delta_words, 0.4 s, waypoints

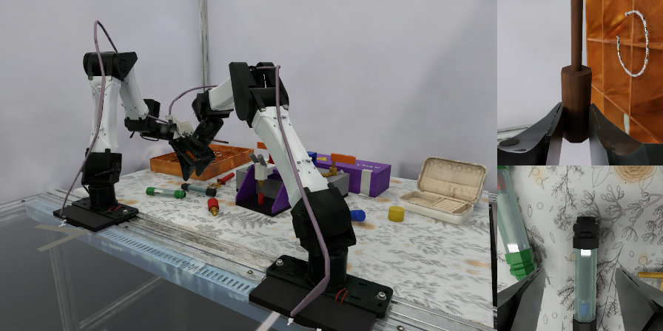R -178 286 989, -55 78 31, 50 2 86, 57. L -210 222 1262, 89 24 38, -17 96 -20, 20. Camera 350, 0 26 97, 100 1 0

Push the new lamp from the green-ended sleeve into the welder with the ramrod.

R left 92 up 4 near 28 tipaway 5 ccw 12 tipleft 9 open 1 L close 20
